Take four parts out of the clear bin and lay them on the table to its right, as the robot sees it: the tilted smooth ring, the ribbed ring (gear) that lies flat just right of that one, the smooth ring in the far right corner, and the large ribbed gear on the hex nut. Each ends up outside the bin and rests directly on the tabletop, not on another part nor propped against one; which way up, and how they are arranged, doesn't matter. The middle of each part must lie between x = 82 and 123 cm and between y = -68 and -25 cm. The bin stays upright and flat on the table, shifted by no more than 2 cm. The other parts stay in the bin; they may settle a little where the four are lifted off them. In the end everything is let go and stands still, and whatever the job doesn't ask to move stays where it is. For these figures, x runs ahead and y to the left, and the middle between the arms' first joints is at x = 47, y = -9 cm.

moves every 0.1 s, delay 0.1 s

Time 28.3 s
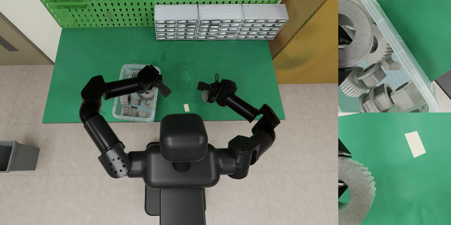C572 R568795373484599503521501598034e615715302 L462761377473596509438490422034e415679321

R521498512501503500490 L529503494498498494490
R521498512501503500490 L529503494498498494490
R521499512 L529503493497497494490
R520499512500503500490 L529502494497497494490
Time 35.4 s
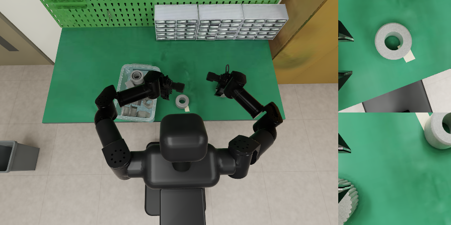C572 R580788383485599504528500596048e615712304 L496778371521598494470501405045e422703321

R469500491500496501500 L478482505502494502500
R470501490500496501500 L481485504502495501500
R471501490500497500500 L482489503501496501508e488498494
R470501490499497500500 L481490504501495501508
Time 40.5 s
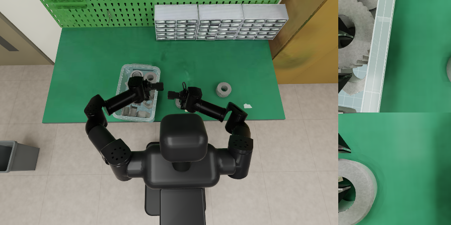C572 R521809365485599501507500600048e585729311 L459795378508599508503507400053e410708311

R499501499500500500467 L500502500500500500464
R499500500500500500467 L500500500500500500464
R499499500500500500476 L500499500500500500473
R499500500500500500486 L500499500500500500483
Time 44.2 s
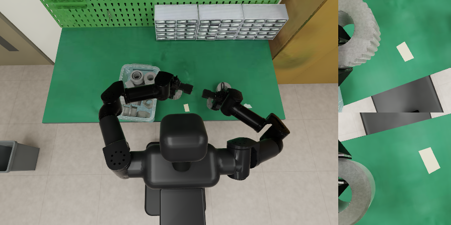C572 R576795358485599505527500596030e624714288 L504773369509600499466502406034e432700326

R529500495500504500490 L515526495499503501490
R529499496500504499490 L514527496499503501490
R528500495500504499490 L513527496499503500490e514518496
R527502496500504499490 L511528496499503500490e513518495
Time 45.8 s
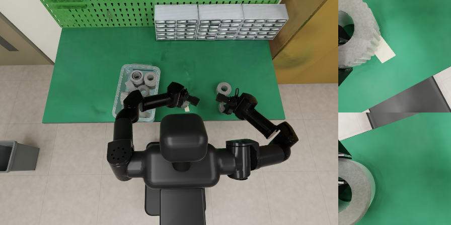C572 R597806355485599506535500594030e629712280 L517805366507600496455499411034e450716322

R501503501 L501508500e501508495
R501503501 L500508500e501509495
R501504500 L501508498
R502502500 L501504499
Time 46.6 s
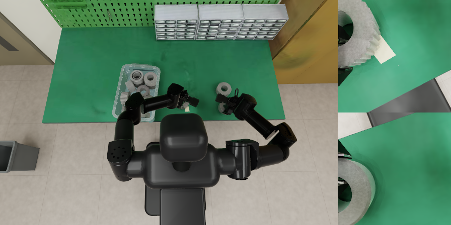C572 R597808355485599506535500594030e628713280 L516809366507600496455499411034e451718321

hold
hold
R500500501500500499516 L501501500501500499517
R500500501500500499516 L501501500501500499517
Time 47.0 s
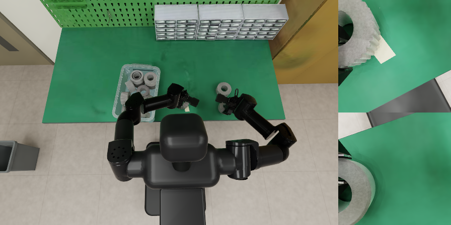C572 R597808355486599506535499594032e628714280 L517809366507600496455500411035e451718321

R499500500500500500513 L500500499500500500514
R500500500499500500505
hold
hold
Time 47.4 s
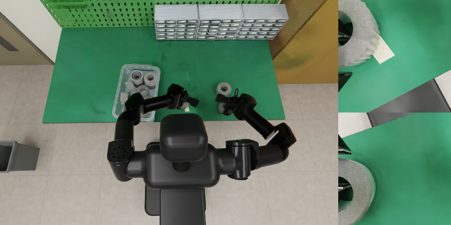C572 R597808355486599506535500594045e628714280 L517809365507600496455500411049e451719320

hold
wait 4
R502486499 L499489501
R504472498 L498477501
R502457500 L496463504
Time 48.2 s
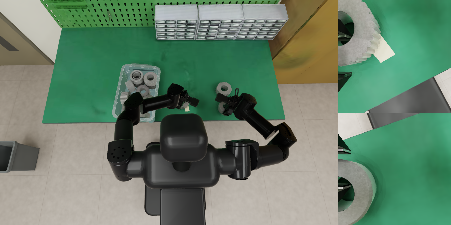C572 R597805354486599505535501594045e629712280 L516807365507600496455500411049e449717321

R499451500 L495455506
R489463503502499500507 L489460511501498499500
R483480505502497500507 L483467516501496500500
R481491502500497501505 L481477514501495501500
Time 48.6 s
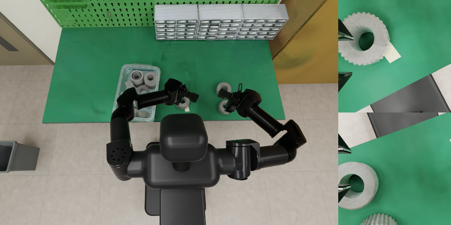C572 R596790355486599506535499594049e632706279 L513792368507600497456500410049e443711324

R480495503500497501500 L482477515501495500500
R479497505 L480476515501495500500
R479499504500497500500 L480477515501496500500
R478499504500497500500 L481477515501496500500
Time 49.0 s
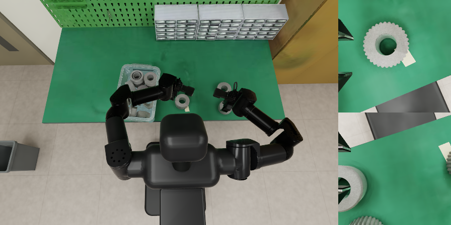C572 R589789355486599505532500595051e630708282 L504783373506600499463501407049e437706325

R475499505500497501500 L479477516501495501500
R479498504 L484482513501496500500
R479498504501498500500 L486486511501497500500
R475499505501497500500 L485487510500497500500
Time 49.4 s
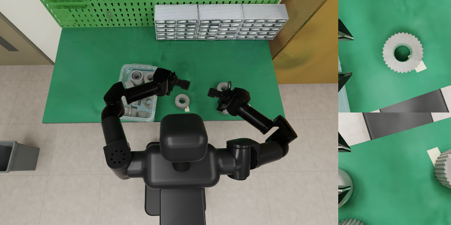C572 R581789357485599504529500596051e627712286 L497775379506600500468502405049e432702325

R467499505500496501500 L482486513501496500500
R469499506500496501500 L482487514501496500500
R469499506501496501500 L481490513500496501500
R470499506501497500500 L481492514500496501500
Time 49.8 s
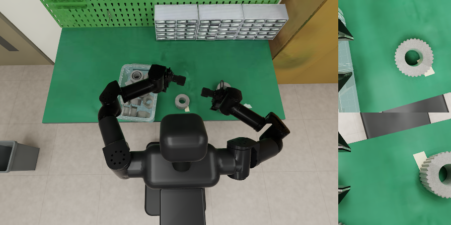C572 R570789358485599504524500597051e622715291 L490771383505600502473503404049e428699325

R470499505500497500500 L481493515501496500500
R469498506500496501500 L480494514501495500500
R470499507500497501500 L480496514501495501500
R471499506500497500500 L480498515501495501500
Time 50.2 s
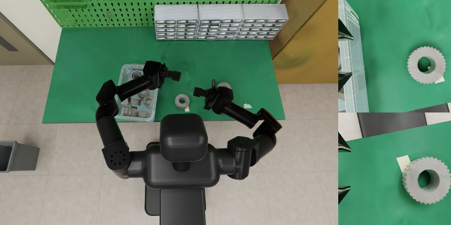C572 R557788360484599503520500598051e615719298 L481768389504600503479504402049e426697324

R470499505500496500500 L479499515501496500500
R470499506500496500500 L478499515501495500500
R470499506501497500500 L479500515501494501500
R470499506501497500500 L480501515501495501500
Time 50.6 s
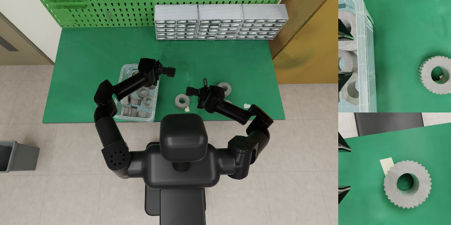C572 R547788361485599502516500599051e609721304 L473768394503600505485505401049e424697324

R470499506500497501500 L481504515501494501500
R471499506500497501500 L480506515501493501500e501507499
R471500506500496500500 L482510513501495500500e502509499
R471501505500495500500 L485515510500497499500
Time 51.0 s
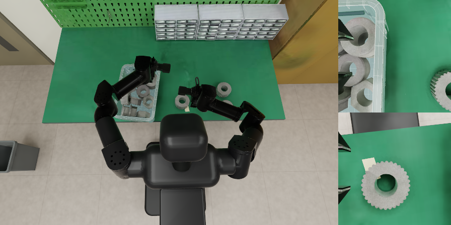C572 R535788363484599502512500599051e601722309 L465769400500600507493507401049e424697324

R482500503500496500500e486505505 L491511506
R485502503 L495510504
R485506502 L497512504
R483505502 L495514503
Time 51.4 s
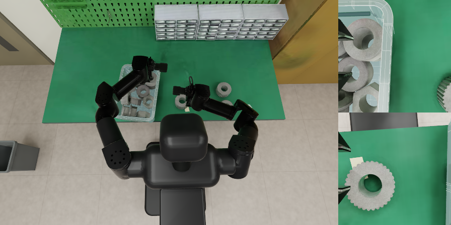C572 R527789364484599501508500600051e594724312 L461773402501600507494507400049e425700323

R489504501 L497510502
R493505502 L499509501
R495506501 L500508500
R495507500 L500509499
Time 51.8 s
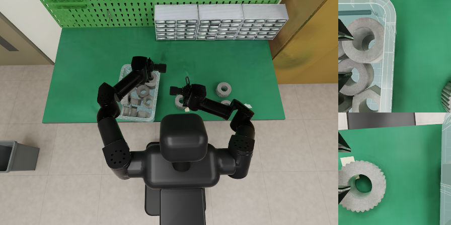C572 R523791365484599501508500600051e590725313 L460777403501600507495507400049e427701323

R495507500 L501508500
R496507500 L501509500
R496507500 L500509500
R497505499 L500506499
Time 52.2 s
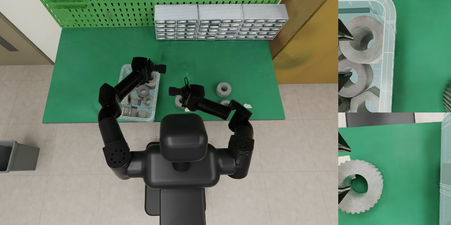C572 R522793365484599501508500600051e588726313 L460780404501600507495507400049e428702323

R498503499 L501503499
L501502499
L501502499
hold
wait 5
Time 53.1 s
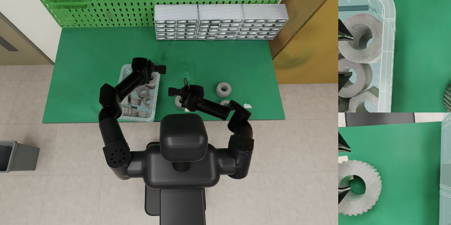C572 R521794365484599501508500600051e588727312 L460781404501600507495507400049e429703324

R500509500500499500500 L503510501
R500518499 L505520502
R500521497 L505523501
R499518498499499500500 L502521500
R498510499 L500512500
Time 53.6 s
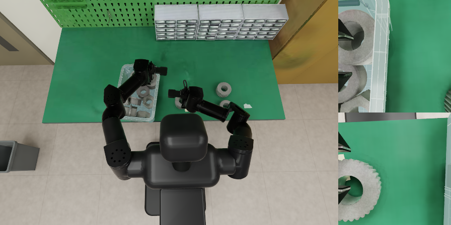C572 R521800365484599501506500600051e587729311 L461788405501600507494507400049e433705324

R499509499 L499510500
R498510499 L500510501
R498510498 L500511500
R498506499 L500507500
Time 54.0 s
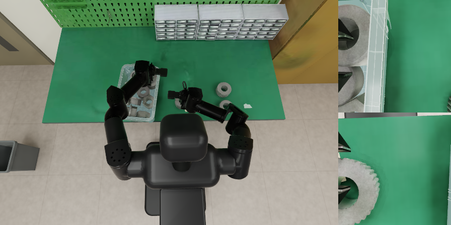C572 R521805364485599501506500600051e585730310 L461792405501600507494507400049e436707324

R499505500 L499506500
R499506500 L500506501
R499507499 L500508500
R498507499 L500508500
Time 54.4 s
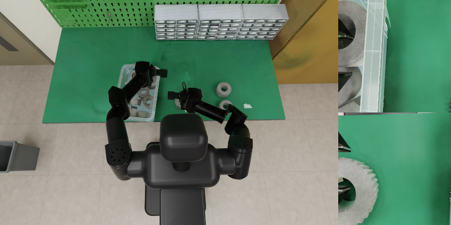C572 R520807364485599501506500600051e584731309 L462795405501600507494507400049e438708324

R499504500 L499506500
R499502500500501500464 L499503500500500501468
R499500500500501500464 L500500500500500501468
R500500499500500500474 L500500500500500500476
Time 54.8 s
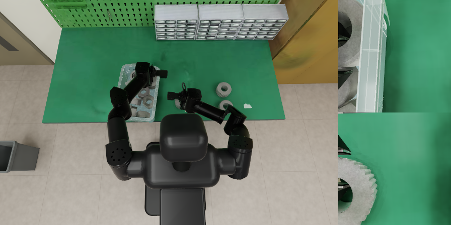C572 R520808365485599501506500600038e584732309 L461797405501600507494507400036e439709324

R500500499500500501482 L499499501500500500487
R500500499500500501482 L499499501500500500487
R500500499500500500482 L499499501500500500487
hold
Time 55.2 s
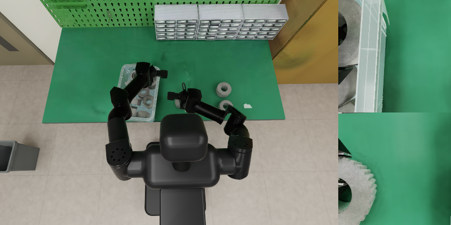C572 R520808365484599502506499600034e584732309 L462797405501600506494506400030e439709324

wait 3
R501485501 L499485500
R502469501 L499470500
R507468508 L499461502
R511475511 L499460502
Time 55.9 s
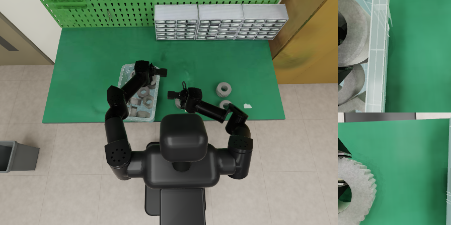C572 R520800364484599501506500600034e586729310 L461788404500600506495506400030e434706324

R515481510 L498460502
R510486508 L500472502
R511491509501501500490 L503472500
R513494509500502500490 L505469496
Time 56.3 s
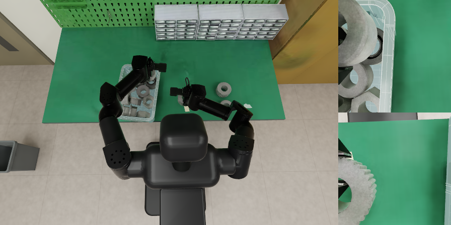C572 R525796367484599501506500600034e590726312 L460776404501600506495506400030e428700324

R516494511 L506463497
R520496513500502500490 L513470492501503500490
R524498514 L520478487500505500490
R525498515501502500490 L525490483499506500490
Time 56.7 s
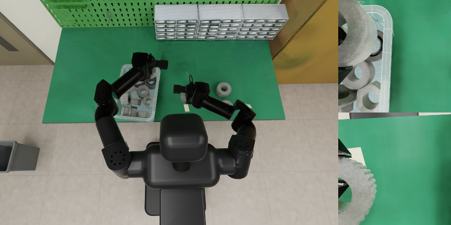C572 R532795371484599500508501600034e593724312 L465764401501600506492506401030e425696324

R524498514501503500490 L525496483500506501490
R523499514 L525501481500506501490
R523499513 L527501481499506500490
R523499513500502500490 L526502481499505500490
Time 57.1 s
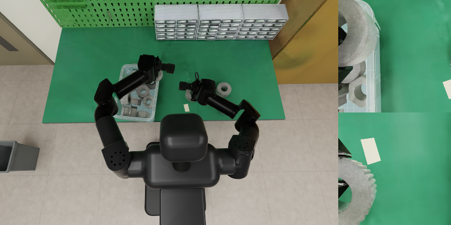C572 R539795375484599501510500600034e597723311 L474763396500600506485506401030e426695325

R522498513 L526502481499505500490
R521498513 L526503480499506500490
R521498513501502500490 L526503481499505500490
R521498512 L526504481499505501490
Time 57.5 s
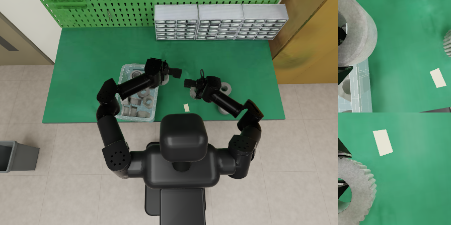C572 R548795380484599501512501599034e600721311 L485764388501600505478505402030e429696325

R520498512 L526504480499506501490
R519499511500502500490 L526506480499506500490
R518499511 L525508481499506500490
R517501511500502500490 L524511482499506500490
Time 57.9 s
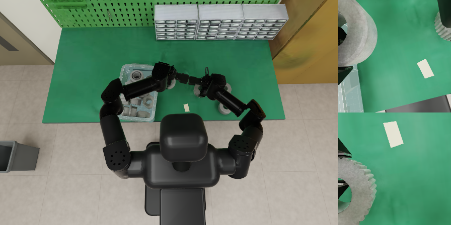C572 R554795383484599501513501599034e601720311 L494765383501600504472504404030e432697326

R516502510501503500490 L523513482499506500490
R514505509 L522517483499505501490
R512508508 L521520484499504501490
R511511506 L519523485499503500490
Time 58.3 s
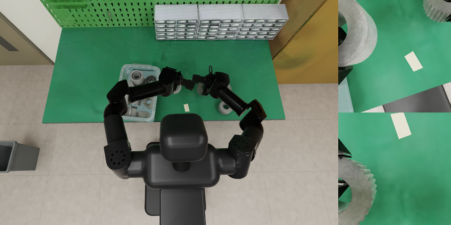C572 R560796387484599502515500599034e601719311 L503770377500600503465503406030e437700327

R507511505 L516524487499503500490
R505511503 L514526488499503500490
R503512502 L513528489499503500490
R502512502 L511529489499503501490
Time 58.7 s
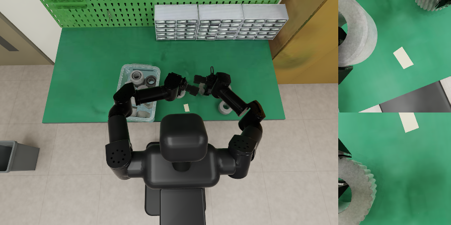C572 R563802388484599502516500599034e600720311 L510781372501600502461502408030e443706326

R501511502 L510529489499503501490
R500509501 L510529490499503500490
R500509501 L510530491499503500490
R499508501 L509530491499503501490
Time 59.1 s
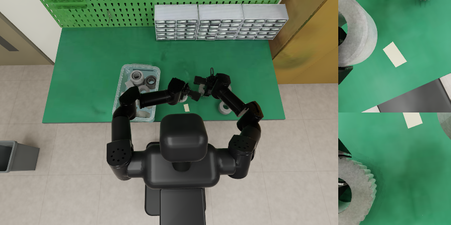C572 R563805389484599502516500599034e599721311 L514790370501600501458501409030e447711324

R499506500 L509529491499503501490e513518491
R499503500 L505519493e507514493
R500502501 L504518493
R500502501 L503517497
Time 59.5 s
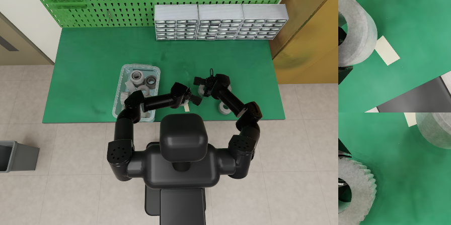C572 R563807389484599502516500599034e598722311 L516800367500600501455500411030e451716322

L503517497
L502513497
L502511497
L501509498
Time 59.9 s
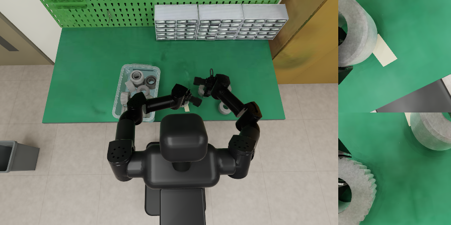C572 R563808389484599502516500599034e598722311 L517805367500600501455500411030e454718321

L501509498
L501509499
R500501500 L501509498
L501509498
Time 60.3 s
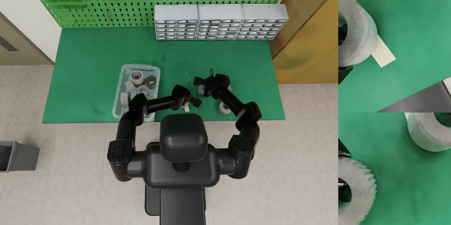C572 R563808389484599502516500599034e597722311 L518808367500600500455500411030e455720320

L501506498
L501503498
hold
hold
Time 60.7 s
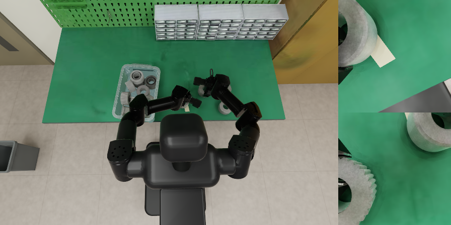C572 R563808389484599502516500599034e597722311 L518810366500600500455500411030e456720319

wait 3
R500500500500500500515 L500500500500501500517
R500500500500500500515 L500500500500501500517
R500500500500500500513 L499500500500500500514
R500500500500500500505 L499500500500500500505
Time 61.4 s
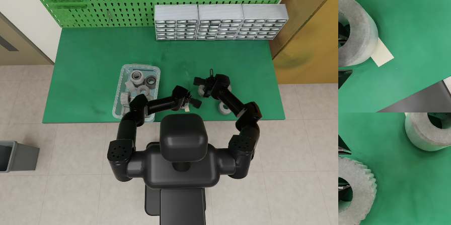C572 R563808389484599502516500599047e597722311 L518810366500600500454500411045e456720319

hold
hold
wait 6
R502486500 L500488500
R504472499 L500476500
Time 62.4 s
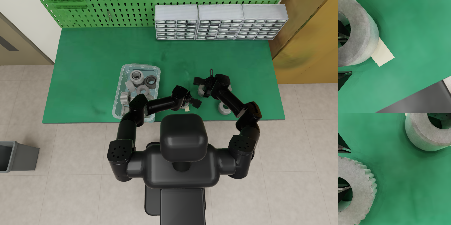C572 R563807388484599502516501599048e599721311 L518809366500600500454500411046e454719320

R504458499 L499462502
R503451498 L497454503
R494464496 L488458505
R488479495501498499500 L480466505
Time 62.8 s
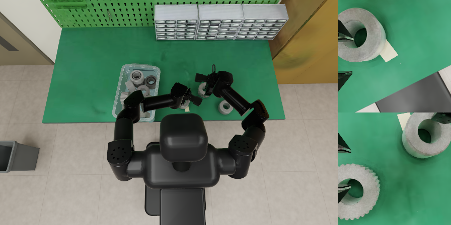C572 R563791387484599503516500599048e604717310 L516794366500600500454500411046e448714323

R486490492 L477475504
R485494492 L477475504
R484497492 L476474504
R483499492500498500500 L477475504
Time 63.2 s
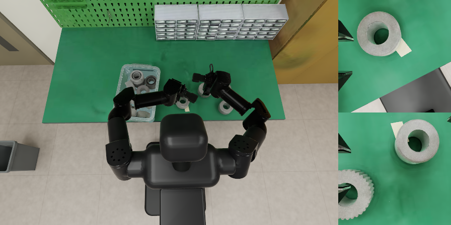C572 R558788384484599502515500599048e605717311 L507785367500600500454500411046e439709324

R482500491 L477475503
R482500490 L475474503
R483501490 L477476504
R482501490500498500500 L477476504
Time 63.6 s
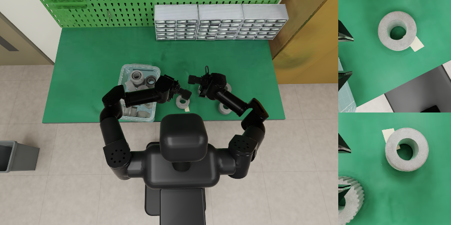C572 R551788380484599502513500599048e603718311 L497776368500600500454500411046e428704323

R481500490 L475475503
R483500492 L479479504
R481500491500498500500 L481483503
R478500489 L480485502
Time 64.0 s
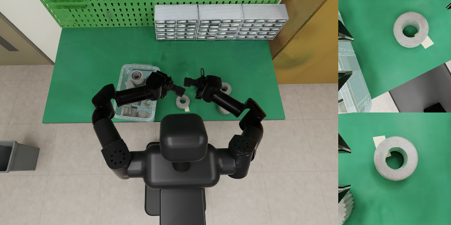C572 R544788377484599502512500599048e601720311 L488768369500600501454500411046e420699321

R473500486500498500500 L478486503
R473500486 L478487503
R474501487500497500500 L477490502
R474502488500497500500 L477491503
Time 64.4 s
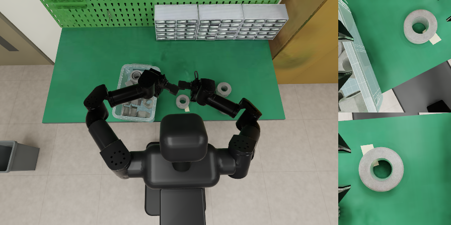C572 R535788371484599501510500600048e597721312 L479763369500600501454500411046e413696318

R484501492 L486495502
R486503494 L488496502
R488505495 L488497501
R486506493500499500500 L486497501
